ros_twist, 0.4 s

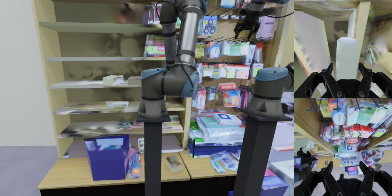R 371 -352 1025, 48 1 -88, 0 -100 0, 88. L 519 118 713, 94 35 0, 0 0 -100, 87. Camera -716 333 887, 97 -2 -25, -2 -100 0

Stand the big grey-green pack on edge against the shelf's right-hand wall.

right_twist: {linear: {x: 0.000, y: 0.000, z: 0.000}, angular: {x: 0.00, y: 0.00, z: 0.00}}
right_gripper: {position: 0.088}
left_twist: {linear: {x: 0.011, y: 0.003, z: 0.000}, angular: {x: 0.00, y: 0.00, z: 0.00}}
left_gripper: {position: 0.087}
